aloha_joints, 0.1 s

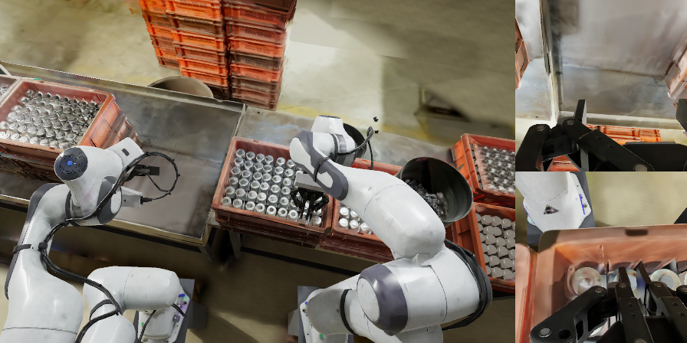R joints 24 -17 -12 -137 10 86 20, 267 -191 282, -59 9 -80, 17 99 -1, 14. L joints 1 -62 8 -161 4 126 4, 347 352 388, 46 -1 -89, 1 100 -1, 88. Camera -84 -37 1192, 49 1 -87, 6 -100 1
[0.024, -1.089, 0.137, -2.804, 0.078, 2.191, 0.075, 1.00, 0.421, -0.292, -0.210, -2.388, 0.177, 1.502, 0.354, 0.15]

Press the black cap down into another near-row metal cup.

[0.024, -1.089, 0.137, -2.804, 0.078, 2.191, 0.075, 1.00, 0.421, -0.292, -0.210, -2.388, 0.177, 1.502, 0.354, 0.30]
